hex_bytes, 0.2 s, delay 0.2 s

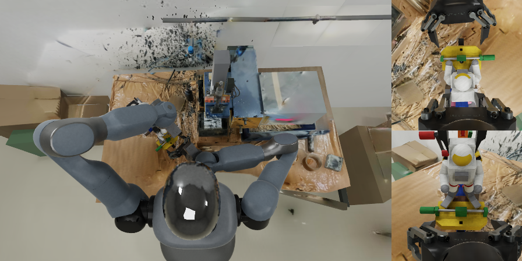R -137 1137 364, -58 63 51, 67 1 74, 101. L -189 1028 411, -21 96 21, -71 0 -70, 42. Camera 1283, -1 93 36, 100 1 0

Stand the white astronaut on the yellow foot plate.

80080080080080080004A81F800818800800800C09
